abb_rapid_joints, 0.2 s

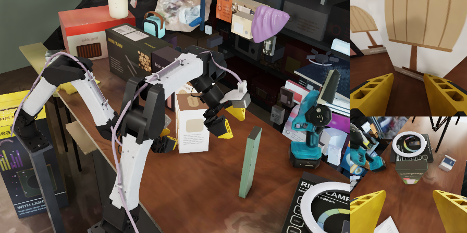R joints 14 113 114 -83 44 80, 412 -325 240, 26 -64 -72, -93 -37 -1, 90. L joints -55 131 64 40 -41 -18, 388 -56 40, 93 -17 -33, -19 -98 -1, 57. Camera -256 -856 884, 52 62 -59, 77 -64 0
T_ROB_R: MoveAbsJ [13.7,113.4,113.7,-82.8,43.8,79.6], vmax, fine, tool0;
T_ROB_R: g_MoveTo 89.5;
T_ROB_L: MoveAbsJ [-55.4,130.6,63.7,40.3,-41.4,-18.1], vmax, fine, tool0;
T_ROB_L: g_MoveTo 56.9;

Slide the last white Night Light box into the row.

T_ROB_R: MoveAbsJ [13.5,113.3,113.8,-83.7,44.5,79.6], vmax, fine, tool0;
T_ROB_R: g_MoveTo 90.2;
T_ROB_L: g_MoveTo 56.1;
